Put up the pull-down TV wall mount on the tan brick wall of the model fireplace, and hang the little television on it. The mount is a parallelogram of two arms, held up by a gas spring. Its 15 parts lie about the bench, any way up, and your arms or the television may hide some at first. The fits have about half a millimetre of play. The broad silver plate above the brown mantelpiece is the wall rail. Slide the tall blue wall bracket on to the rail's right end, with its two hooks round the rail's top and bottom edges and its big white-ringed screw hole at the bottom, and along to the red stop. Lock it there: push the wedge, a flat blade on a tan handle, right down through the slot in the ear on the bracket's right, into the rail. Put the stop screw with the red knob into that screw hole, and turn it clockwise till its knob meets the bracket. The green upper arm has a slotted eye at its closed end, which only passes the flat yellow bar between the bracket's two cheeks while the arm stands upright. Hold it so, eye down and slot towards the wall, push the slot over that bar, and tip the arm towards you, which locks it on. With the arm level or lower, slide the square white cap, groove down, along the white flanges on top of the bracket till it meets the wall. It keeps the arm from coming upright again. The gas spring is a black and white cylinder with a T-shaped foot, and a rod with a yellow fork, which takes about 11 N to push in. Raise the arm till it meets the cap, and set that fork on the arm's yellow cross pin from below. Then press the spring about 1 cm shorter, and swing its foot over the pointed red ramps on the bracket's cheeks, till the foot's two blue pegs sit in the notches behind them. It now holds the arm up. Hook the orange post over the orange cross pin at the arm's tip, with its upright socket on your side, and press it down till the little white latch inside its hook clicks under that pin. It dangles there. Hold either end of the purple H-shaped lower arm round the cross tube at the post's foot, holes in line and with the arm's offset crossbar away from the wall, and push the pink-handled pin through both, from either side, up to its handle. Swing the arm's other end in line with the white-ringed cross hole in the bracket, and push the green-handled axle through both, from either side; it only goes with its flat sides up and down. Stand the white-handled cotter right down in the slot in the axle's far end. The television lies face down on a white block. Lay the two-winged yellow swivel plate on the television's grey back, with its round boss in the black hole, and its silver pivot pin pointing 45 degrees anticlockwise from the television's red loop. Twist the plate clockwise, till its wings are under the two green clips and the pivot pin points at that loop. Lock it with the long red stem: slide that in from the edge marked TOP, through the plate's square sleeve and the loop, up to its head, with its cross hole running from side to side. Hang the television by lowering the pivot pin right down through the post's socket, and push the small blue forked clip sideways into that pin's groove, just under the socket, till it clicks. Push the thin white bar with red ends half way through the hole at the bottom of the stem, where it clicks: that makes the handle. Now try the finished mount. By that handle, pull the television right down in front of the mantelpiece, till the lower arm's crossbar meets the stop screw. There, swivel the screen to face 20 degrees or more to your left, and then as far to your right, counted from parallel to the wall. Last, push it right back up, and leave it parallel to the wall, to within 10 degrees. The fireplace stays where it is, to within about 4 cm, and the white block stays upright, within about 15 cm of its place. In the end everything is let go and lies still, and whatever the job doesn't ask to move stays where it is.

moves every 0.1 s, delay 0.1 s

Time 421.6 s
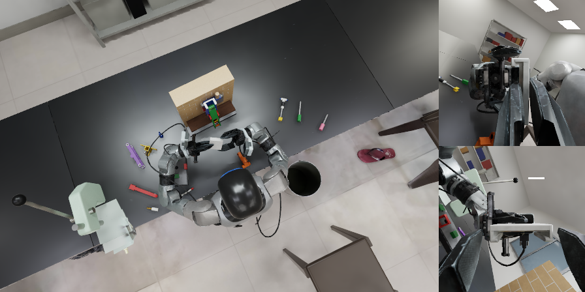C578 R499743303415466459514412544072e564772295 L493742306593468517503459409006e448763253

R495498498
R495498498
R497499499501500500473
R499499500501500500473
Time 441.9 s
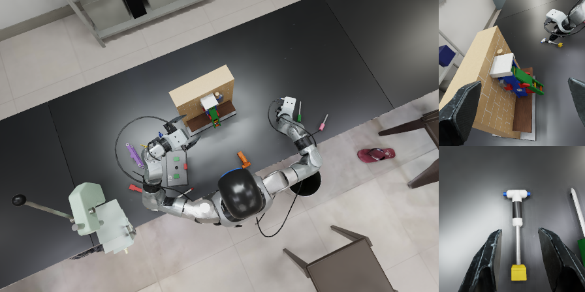C578 R575787360517570569597500476034e590750289 L474717316570530565553539425082e440732253

R501512504500499500500
R501509503e495512500
R501508502e495512500
R501506503
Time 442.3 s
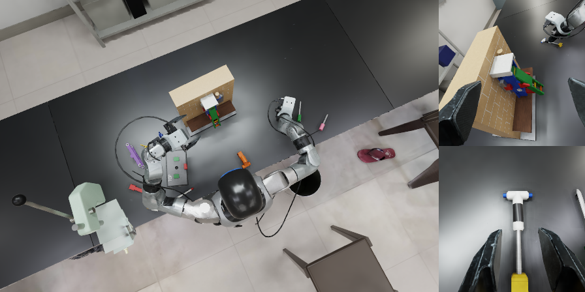C578 R575791362516570569597500477034e589752289 L474717316570530565553539425082e440732253

R502504504
R500506503
R499508502
R499507502
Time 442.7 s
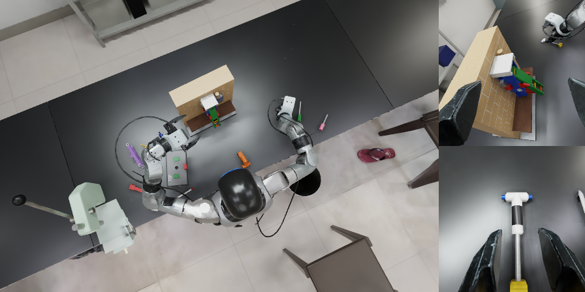C578 R576792363517570570597500477034e588754290 L474717316570530565553539425082e440732253

R499506502
R499506501
R499507502
R499507502
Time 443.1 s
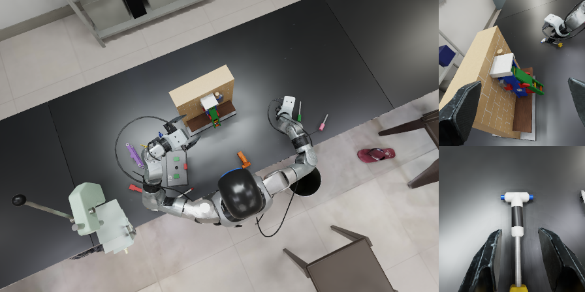C578 R576793364517570570597500477034e587754290 L474717316570530565553539425082e440732253

R499507502
R499507502
R498507502
R498507502
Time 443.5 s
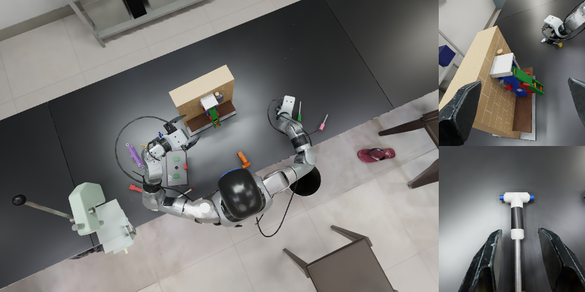C578 R577795365517570570597500477034e587755291 L474717316570530565553539425082e440732253

R498506501499499500472
R498504500499499500472
R498503500499499500485
R498502499499499500494
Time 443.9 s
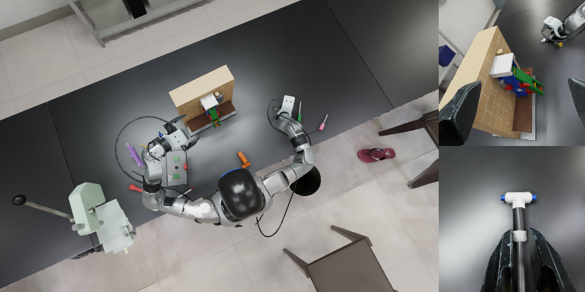C578 R577796365517570570597500477012e586755292 L474717316570530565553539425082e440732253

R498502499499499500494
R498503499499499500494
R498503499
R498503499
R498502499
R498502499
R498503499
R498502499
R498502499
R498502498
R498502499
R498502499
R498502499
R498502499
R498502498
R499502498
R499502498
R499502499
R499502499
R499502498
R499502498
R499502499
R499502499
R499502498
R499502498
R499502498
R499502499
R501493499 L504507497498502496500
R502484500 L507514493497504492500
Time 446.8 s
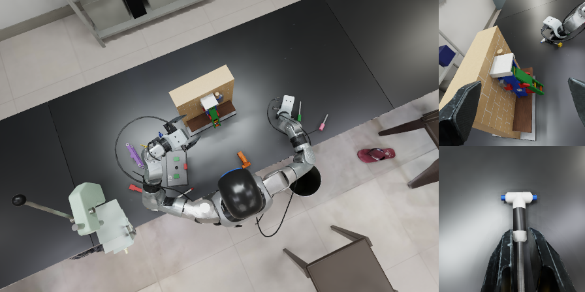C578 R577795366517570569597499477012e586755292 L474718317570530565554538425082e440734252

R496475497501497503490 L514525487495507485500
R490469495504495505490 L519529483495510481500
R475471487507488510490 L522532479494512478500
R464473481509483513490 L524531477495512477500
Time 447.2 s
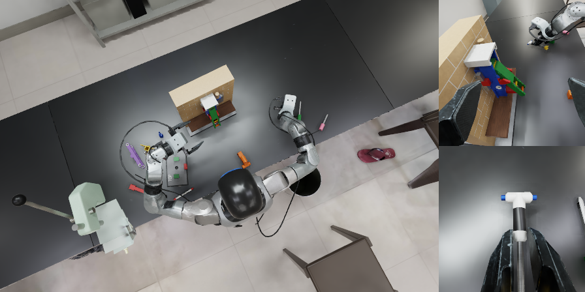C578 R575789363512570570598501482012e589752289 L477730313578522558555520419082e440743248

R457470478512479517490 L522528478496511479460
R454464479515477518490e509507473 L521524480497511480460
R454462478515476519490e505510474 L517520483498509483465
R456462477515476517490 L515519485498508485484
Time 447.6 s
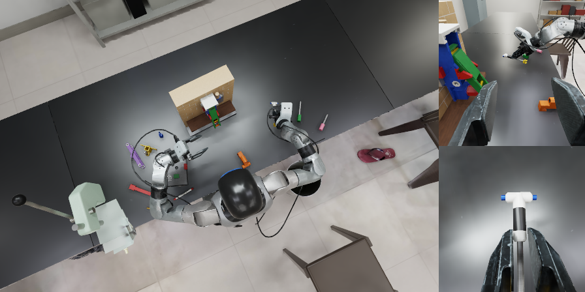C578 R561782354481562576597521507012e593752280 L484744307588504548548498412045e442756242

R459464476515476515490 L513515487498507489494
R458466474514476516490 L511513489499506492500
R459467473514476516490 L508510492499505495500
R459468472513476517490 L507507493499504496500
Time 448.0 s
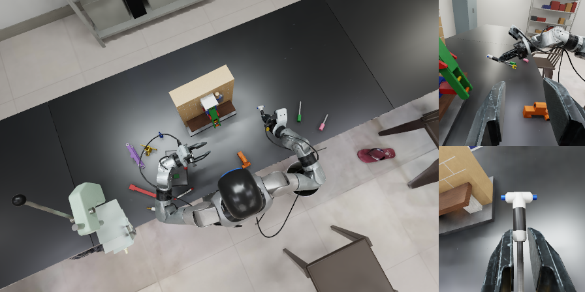C578 R546771345447543573584537539012e594755273 L487750303590493542541489410034e445763239

R460469472513476517490 L505503496500502498500
R461470471512476517490 L503502497
R460471470512476516490 L503500498
R459473468511476516490 L503500497
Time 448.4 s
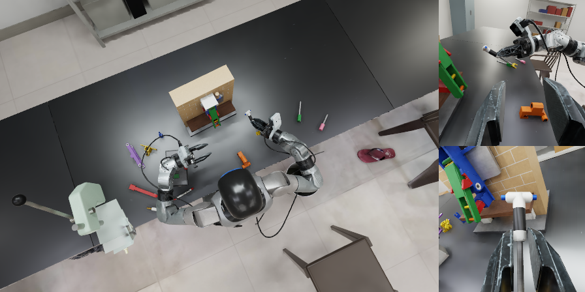C578 R530759334419517556557544570012e592759271 L488751303591491541540488409034e446764238

R459474468511476517490 L503500497
R460475468511476517490 L503500497
R460475468511475517490 L503499497
R460475467510475516490 L503499497
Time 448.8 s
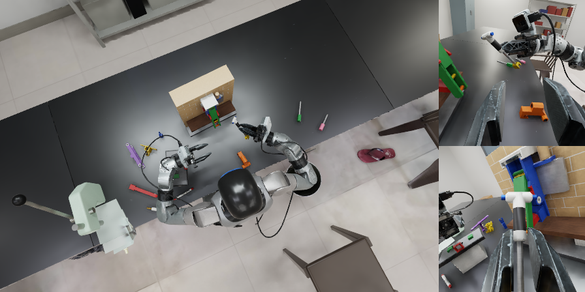C578 R517750324406495534529541587012e588764275 L488751303591491541540487409034e446765238

R462477468509476516490 L503500497
R463479469508477516490 L503499497
R466481472508478515490 L503499497
R469483474507480513490 L503500498
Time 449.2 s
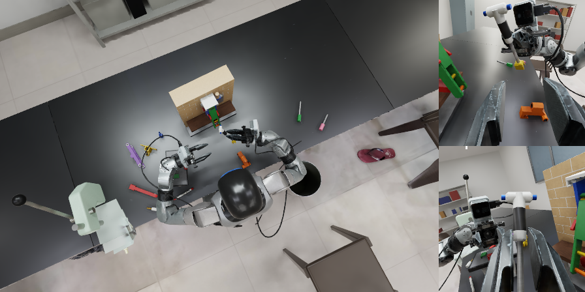C578 R504741314404474504495531595012e580769283 L488751303591491541540487409034e446765238

R474486478506483510490 L503499498
R477488480505485509490 L503499498
R482490483504488508490 L503500497
R485492486503490507490 L503500497
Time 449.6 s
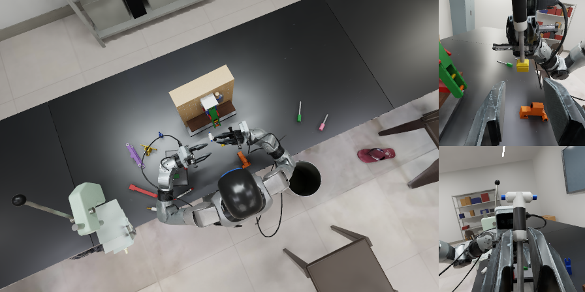C578 R495735307409463482473520594012e571772290 L488751303591491541540487409034e446765238

R490495490502493505490 L503499497
R493496492501495503490 L503499498
R496497495500497502490 L503499498
R498497495500497502490 L503499498
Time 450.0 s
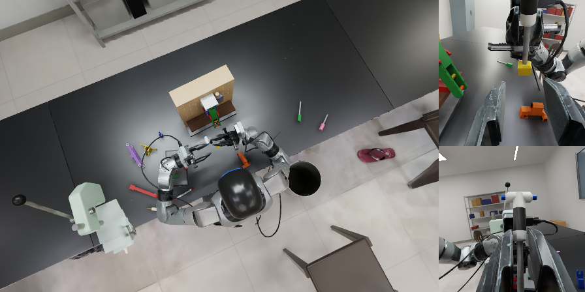C578 R492734304412460475466516593012e566772292 L488751303591491541540487409034e446765238

R499497496499498502490 L503499498
R499497496 L503499498
R499497496 L503499497
R499497496 L503499498
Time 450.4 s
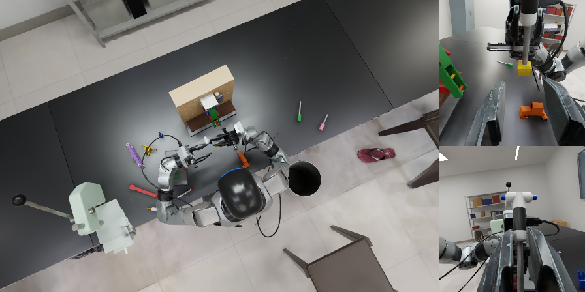C578 R492734304412460475466516592012e566772293 L488751303591491541540488409034e446765238

R499497496 L502500499
R499497496
R499497497
R500498497
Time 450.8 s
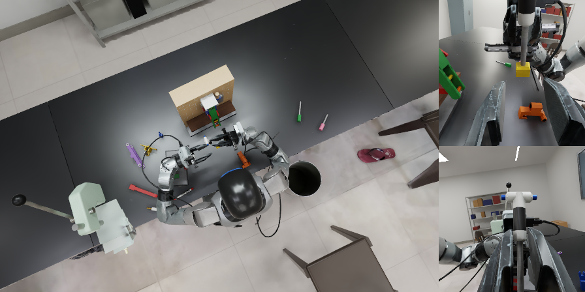C578 R491734304412459474465517592012e566773293 L489751302591491540539488409034e446765238

R500498498
R500498498
R500498498
R500498498
R500498498
R500498498
R500498498
R500499498
hold
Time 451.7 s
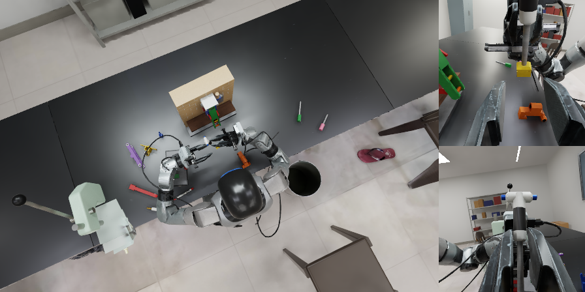C578 R491733304413458474464517592013e566773293 L489751302591491540539488409034e446765238

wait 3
L503499501
L507499502499501499500
L509498502
L509499502
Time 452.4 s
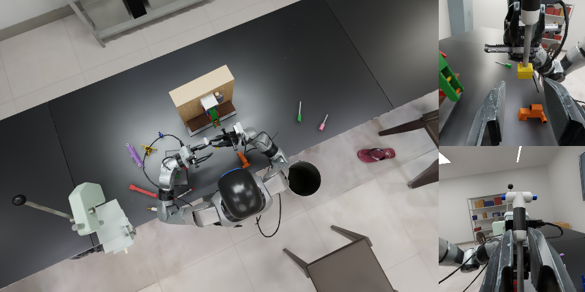C578 R491733303413458474464516592013e565773293 L490751303591490540539488409034e446765239

L506499501
L506499501
L506498501
L506498501499501499500
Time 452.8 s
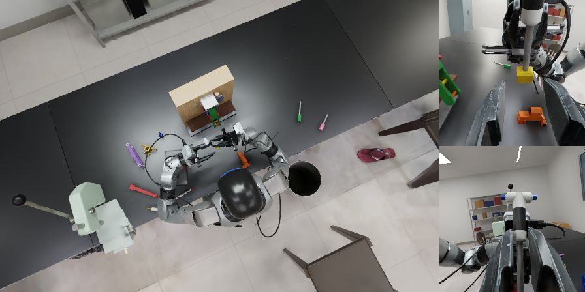C578 R491733303413458474464516592013e565773293 L492751303591490540539487409034e447766240

L506498502
L506499502
L506499502
L505499501
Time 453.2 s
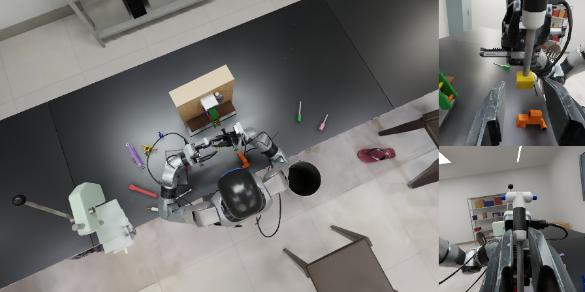C578 R491733303413458474464516592013e565773293 L494750304591490540538486409034e447766241

L505499501
L506499501
L506499502
L506499502
